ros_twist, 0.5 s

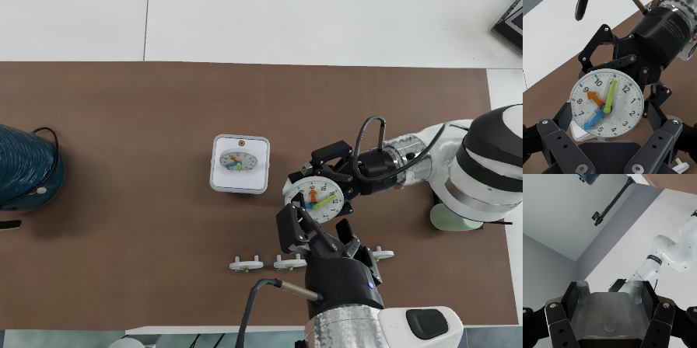R 489 -58 343, -30 95 2, -73 -22 -64, 69. L 466 -88 380, 66 -4 -75, -44 -83 -35, 88. Camera 467 7 765, 14 -1 -99, 0 -100 1

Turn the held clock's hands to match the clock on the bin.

right_twist: {linear: {x: 0.000, y: 0.000, z: 0.000}, angular: {x: 0.00, y: 0.00, z: 0.00}}
right_gripper: {position: 0.048}
left_twist: {linear: {x: 0.001, y: 0.000, z: 0.000}, angular: {x: 0.00, y: 0.00, z: 0.00}}
left_gripper: {position: 0.087}
